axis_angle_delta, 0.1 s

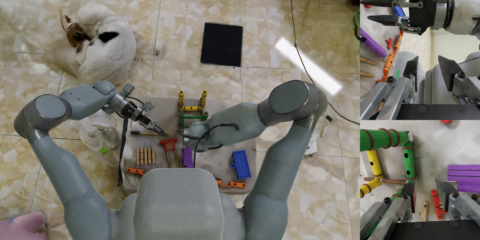R 383 -57 72, 32 8 -94, -95 2 -32, 30. L 348 48 188, -54 -81 -20, -24 -8 97, 29. Camera -4 -2 1285, 35 -1 -94, -1 -100 0

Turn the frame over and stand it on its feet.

right position: 3.3 -2.5 -1.8; rotation: -0.62 -0.77 -0.15 6.1; gripper: 3.1
left position: 0.0 0.0 0.0; gripper: 3.0
